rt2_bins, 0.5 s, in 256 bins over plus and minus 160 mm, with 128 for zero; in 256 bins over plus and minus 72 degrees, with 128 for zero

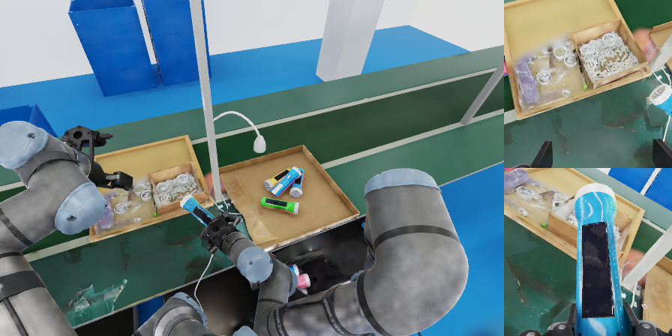R 400 117 170, 72 41 -56, 66 -66 37, 42. L 372 371 413, 45 0 -89, 1 -100 1, 88. Camera -98 24 962, 70 -4 -72, -4 -100 1

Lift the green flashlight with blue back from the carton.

0 117 135 135 132 127 128 250 128 128 128 128 128 128 0
